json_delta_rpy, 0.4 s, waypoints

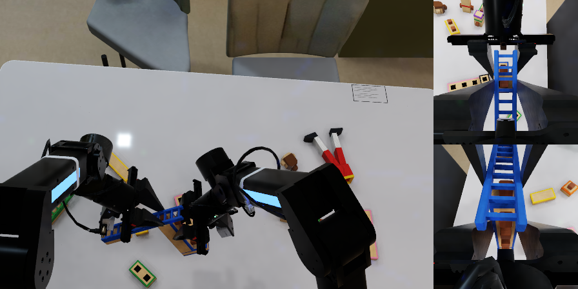R 299 59 153, -17 65 -74, 98 4 -19, 31. L 309 89 218, -15 -69 -71, -98 -1 22, 31. Camera 6 -11 1023, 50 -2 -86, -4 -100 1

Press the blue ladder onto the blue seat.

{"right": {"position": {"x": -5.4, "y": -5.0, "z": -8.1}, "rotation": {"roll": -2.0, "pitch": 1.1, "yaw": 0.1}, "grip": 0.00}, "left": {"position": {"x": 1.0, "y": 3.3, "z": 1.5}, "rotation": {"roll": 2.0, "pitch": -0.5, "yaw": -0.7}, "grip": 0.00}}
